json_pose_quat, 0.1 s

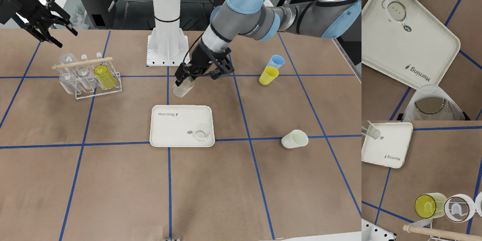R 273 -372 288, 7 47 -88, 19 -87 -45, 83. L 434 61 237, 5 -41 -91, 51 -77 38, 72. Camera 807 4 704, -41 7 -91, 6 100 5
{"right": {"position": [0.273, -0.372, 0.288], "rotation": [0.236, -0.966, -0.085, -0.058], "gripper": 0.083}, "left": {"position": [0.434, 0.061, 0.237], "rotation": [0.210, 0.940, 0.266, -0.033], "gripper": 0.072}}

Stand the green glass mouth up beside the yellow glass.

{"right": {"position": [0.264, -0.390, 0.275], "rotation": [0.189, -0.976, -0.096, -0.049], "gripper": 0.082}, "left": {"position": [0.443, 0.076, 0.219], "rotation": [0.157, 0.944, 0.290, -0.025], "gripper": 0.031}}
